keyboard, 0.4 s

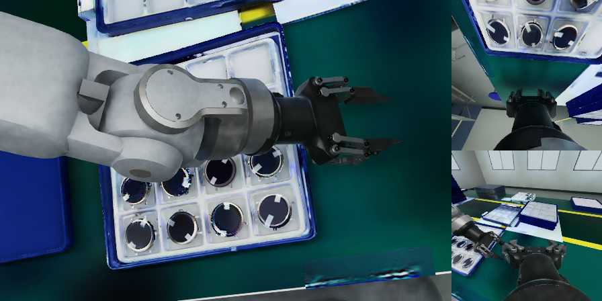R 96 531 195, -31 60 74, 92 -1 39, 102. L -17 642 148, 67 73 11, -21 4 98, 51. Camera 697, -31 93 18, 95 32 0

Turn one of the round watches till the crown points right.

L> a72 r8 s37 k11 q14 j13 x1
